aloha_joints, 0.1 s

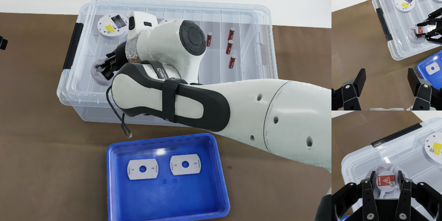R joints 46 23 4 -98 34 166 -41, 526 221 236, 33 66 -67, 88 -47 -3, 45. L joints -5 -46 5 -133 -9 115 24, 418 407 432, 47 -17 -87, -33 -94 0, 73. Camera 1 13 910, 50 4 -87, 7 -100 -1
[-0.081, -0.806, 0.091, -2.319, -0.163, 2.011, 0.415, 0.83, 0.808, 0.402, 0.071, -1.713, 0.588, 2.899, -0.713, 0.51]

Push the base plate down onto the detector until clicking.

[-0.079, -0.808, 0.091, -2.321, -0.163, 2.011, 0.415, 0.82, 0.792, 0.439, 0.096, -1.683, 0.592, 2.908, -0.770, 0.06]
